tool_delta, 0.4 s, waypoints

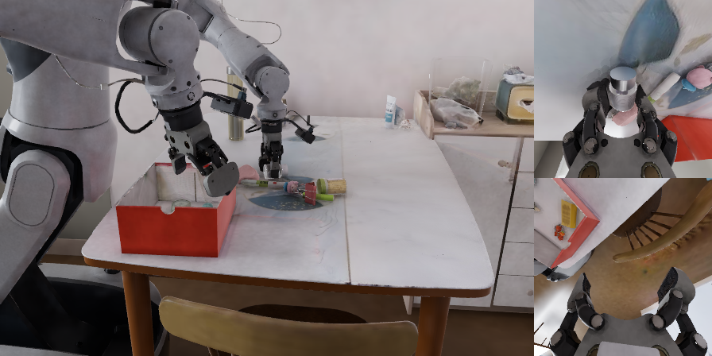R -101 309 782, 19 97 18, 69 0 -73, 119. L 16 494 1346, 2 100 -8, 25 -8 -96, 41. Camera 512, 0 36 93, 100 0 0

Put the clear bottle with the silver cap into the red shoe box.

R499500501500500500501 L500501488500500500459
